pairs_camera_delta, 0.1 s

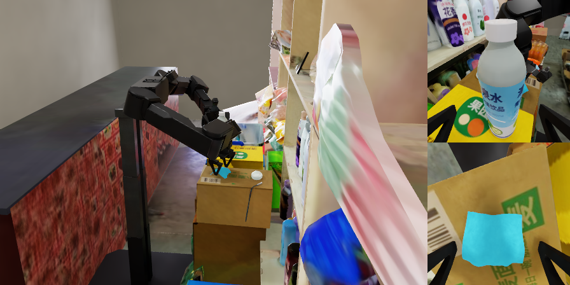R 35 123 1837, -7 92 39, 49 -31 81, 99. L 29 -85 1969, 32 55 -77, -94 13 -31, 99. Camera 964, 0 -94 -34

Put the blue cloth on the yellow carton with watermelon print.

R: position x=-2 y=+18 z=+1 rotation rx=-1.0 ry=-0.3 rz=+0.5 | L: position x=+1 y=+11 z=-15 rotation rx=-0.5 ry=+0.7 rz=+0.6 grip=-1
